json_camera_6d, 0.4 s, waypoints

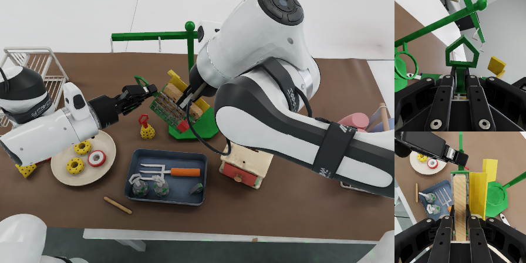R -31 -75 634, -41 26 87, 54 -70 46, 17. L -123 -109 693, 77 -44 46, 35 -31 -88, 13. Camera 856, 0 -52 -85
{"right": {"position": [-0.031, -0.075, 0.634], "rotation": [-0.733, -0.664, -0.150, 0.541, -0.702, 0.463], "gripper": 0.017}, "left": {"position": [-0.123, -0.109, 0.693], "rotation": [-0.534, -0.841, 0.081, 0.350, -0.307, -0.885], "gripper": 0.013}}

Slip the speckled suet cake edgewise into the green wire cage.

{"right": {"position": [-0.031, -0.075, 0.634], "rotation": [-0.737, -0.660, -0.142, 0.541, -0.704, 0.460], "gripper": 0.023}, "left": {"position": [-0.123, -0.109, 0.693], "rotation": [-0.534, -0.842, 0.079, 0.352, -0.306, -0.885], "gripper": 0.000}}
